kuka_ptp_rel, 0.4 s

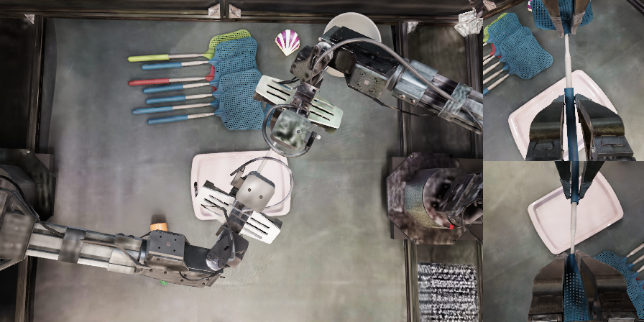R joints -34 7 11 30 79 -106, 115 -107 166, -45 21 -87, 42 91 0, 8. L joints -13 26 -7 51 65 -94, 32 -59 147, 62 -37 -69, -50 -87 1, 11. Camera 0 -9 854, 10 -4 -99, 1 -100 4

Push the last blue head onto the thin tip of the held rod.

R: PTP_REL {A1 4.46, A2 -0.33, A3 -1.63, A4 -7.14, A5 -0.50, A6 6.59}
R: GRIP(0.0)
L: PTP_REL {A1 -0.26, A2 0.07, A3 0.49, A4 1.04, A5 -0.16, A6 -0.89}
L: GRIP(0.0)
